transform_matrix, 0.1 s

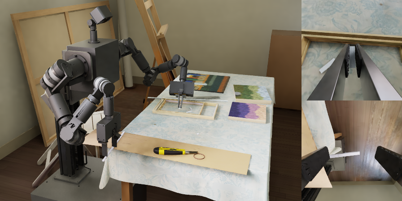R 287 -415 65, -2 1 -100, -2 -100 0, 86. L 435 288 49, 9 -63 -77, -99 -14 0, 9. Camera 951 -1677 823, -32 88 -34, 94 34 0
right matrix: 1.000 -0.017 -0.025 0.287 -0.016 -1.000 0.005 -0.415 -0.025 -0.005 -1.000 0.065; gripper: 0.086
left matrix: 0.104 -0.991 0.089 0.435 -0.762 -0.137 -0.633 0.288 0.640 -0.002 -0.769 0.049; gripper: 0.009

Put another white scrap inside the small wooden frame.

right matrix: 1.000 -0.017 -0.025 0.287 -0.017 -1.000 0.005 -0.415 -0.025 -0.005 -1.000 0.065
left matrix: 0.103 -0.991 0.088 0.435 -0.761 -0.136 -0.634 0.288 0.641 -0.001 -0.768 0.043; gripper: 0.000
